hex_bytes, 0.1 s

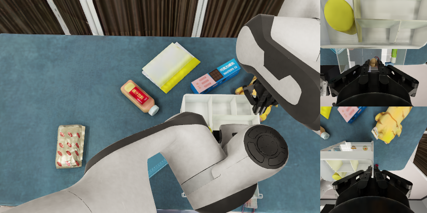R 269 611 236, -1 94 -35, 100 0 -2, 5. L 165 677 67, 3 100 -3, 100 -3 -1, 25. Camera 852, -1 93 37, 100 1 0

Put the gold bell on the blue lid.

800800800800800800FFF7F179C7887F281A818FEB
